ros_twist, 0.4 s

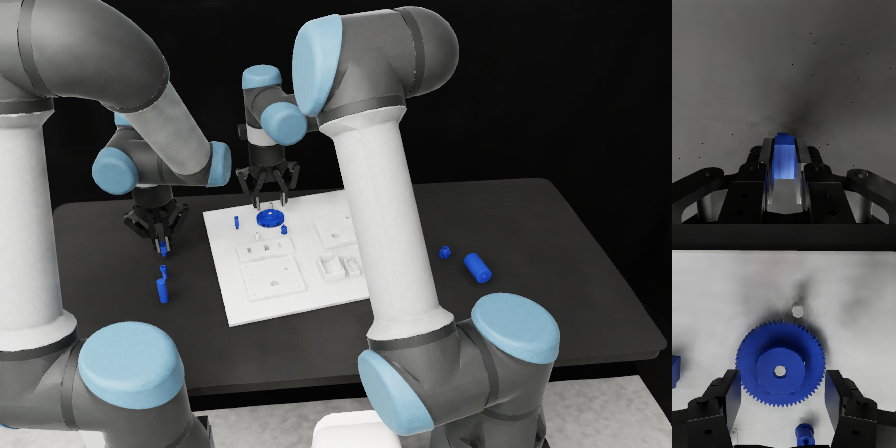R 609 62 60, 0 0 -100, 17 -99 0, 48. L 508 290 40, 0 -1 -100, 17 -99 1, 11. Camera -576 66 824, 81 -10 -58, -13 -99 0

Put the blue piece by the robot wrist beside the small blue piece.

right_twist: {linear: {x: 0.000, y: 0.001, z: -0.037}, angular: {x: 0.00, y: 0.00, z: 0.00}}
right_gripper: {position: 0.048}
left_twist: {linear: {x: 0.001, y: 0.002, z: -0.014}, angular: {x: 0.00, y: 0.00, z: 0.00}}
left_gripper: {position: 0.000}
